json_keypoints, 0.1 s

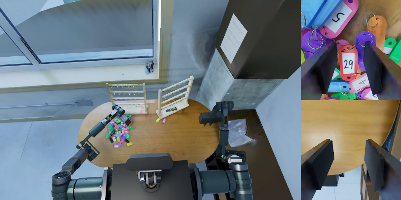R 425 -427 206, 1 -1 -100, 1 -100 1, 35. L 559 205 22, 1 -14 -99, -69 -72 10, 29. Camera -95 -11 1415, 53 -1 -85, -5 -100 -2
{"right": {"points": [423.6, -425.1, 326.0, 425.0, -399.2, 205.7, 425.8, -454.1, 206.4]}, "left": {"points": [558.4, 221.5, 140.9, 542.3, 187.0, 24.5, 576.3, 222.1, 19.8]}}

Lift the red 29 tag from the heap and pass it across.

{"right": {"points": [424.9, -418.7, 324.2, 427.0, -393.5, 204.0, 428.4, -446.6, 204.6]}, "left": {"points": [558.4, 221.6, 141.0, 542.4, 187.1, 24.6, 576.2, 222.0, 19.8]}}
